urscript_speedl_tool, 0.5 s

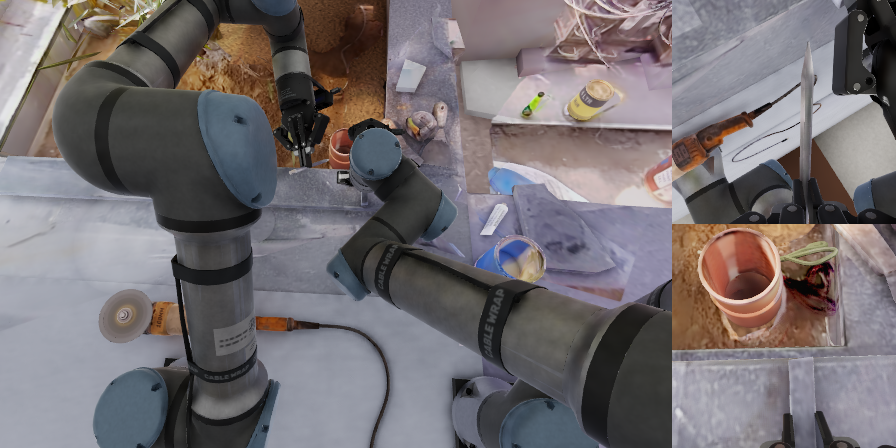R 58 713 382, 2 94 34, 100 -1 -5, 17. L -73 589 365, 14 33 -93, 86 -50 -4, 6. Camera 780, -2 93 36, 100 2 0

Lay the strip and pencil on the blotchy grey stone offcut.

speedl(in_tool([0.011, 0.003, -0.027, 0.00, 0.00, 0.00]), a=5) # right
rq_move(255) # right
speedl(in_tool([-0.026, 0.016, -0.011, 0.00, 0.00, 0.00]), a=5) # left
rq_move(255) # left
